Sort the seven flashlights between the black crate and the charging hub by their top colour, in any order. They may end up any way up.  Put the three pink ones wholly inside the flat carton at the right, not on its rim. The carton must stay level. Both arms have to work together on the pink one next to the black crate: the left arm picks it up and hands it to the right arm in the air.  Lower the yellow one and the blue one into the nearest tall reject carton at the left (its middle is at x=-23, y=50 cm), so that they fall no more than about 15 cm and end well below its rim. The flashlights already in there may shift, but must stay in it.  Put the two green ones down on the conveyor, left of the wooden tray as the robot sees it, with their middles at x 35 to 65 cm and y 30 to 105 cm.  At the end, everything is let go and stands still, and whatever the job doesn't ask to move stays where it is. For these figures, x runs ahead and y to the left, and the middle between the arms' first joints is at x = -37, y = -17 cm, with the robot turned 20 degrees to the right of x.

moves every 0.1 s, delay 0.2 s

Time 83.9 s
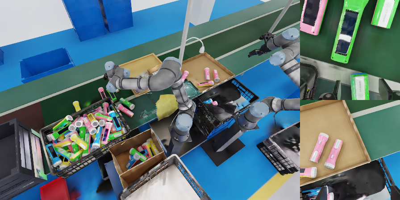C553 R711692505493588547598498519087 L425767470500600499567500575056

L570527452
L564525457501498500500
L547518469
L530511481
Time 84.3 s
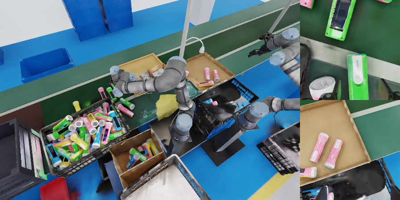C553 R711692505493588547598498519087 L438772460500600499565500576056

L516505490
L508502495
L503500498
hold
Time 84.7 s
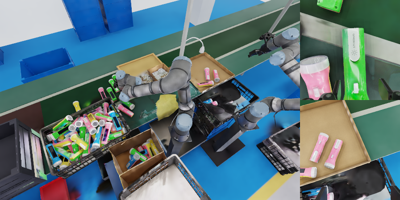C553 R711692505493588547598498519087 L446775455500600500565500576056

L497498501
L497498502
L497498502
L497499502
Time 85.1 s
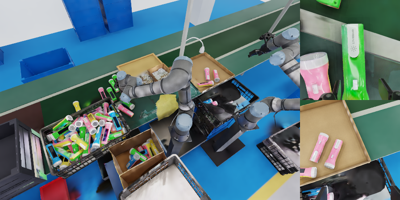C553 R711692505493588547598498519087 L447775455500600500565500576056

hold
hold
hold
hold
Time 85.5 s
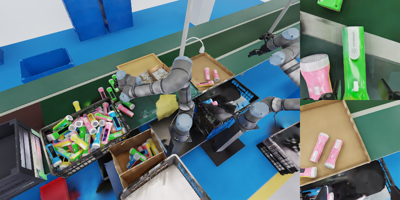C553 R711692505493588547598498519087 L446775456500600500565500576056

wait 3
L500505498
L500510497
L499514497
L498517497500499500500
L498517498
